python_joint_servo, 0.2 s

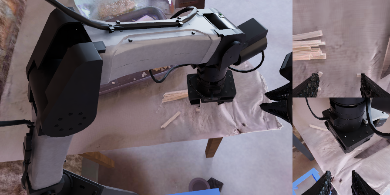R joints 19 84 57 -30 -43 -47, 291 -90 145, 16 76 -63, 98 -21 -1, 25. L joints -41 129 101 -61 1 -62, 325 21 14, 0 -3 -100, 34 -94 2, 49. Camera 75 2 536, 36 31 -88, 35 -92 -18
right.servo_j([0.326, 1.475, 0.991, -0.527, -0.747, -0.815])
right.gripper.move(0.025)
left.servo_j([-0.720, 2.253, 1.766, -1.065, 0.021, -1.078])
left.gripper.move(0.049)

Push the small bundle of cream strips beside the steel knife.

right.gripper.move(0.026)
left.servo_j([-0.717, 2.277, 1.766, -1.064, 0.008, -1.080])
left.gripper.move(0.044)
